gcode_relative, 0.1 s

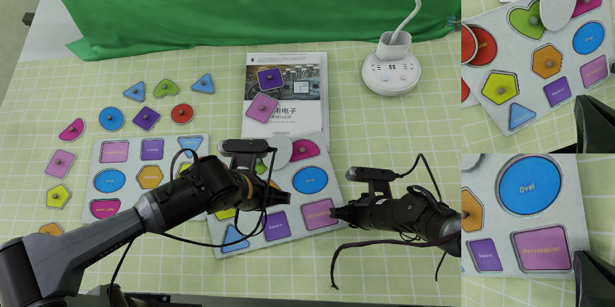R 227 -141 24, 25 39 -88, 9 -92 -38, 1. L 221 34 146, 22 -25 -94, -17 -96 21, 0. Camera 1 -5 837, 41 13 -90, 6 -99 -12

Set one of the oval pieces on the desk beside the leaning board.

T1 G91 G1 X0.0 Y0.0 Z0.0 A0.0 B0.0 C0.0 S1.8
T2 G91 G1 X-13.2 Y15.1 Z-0.3 A1.6 B-2.3 C-6.3 S0.0
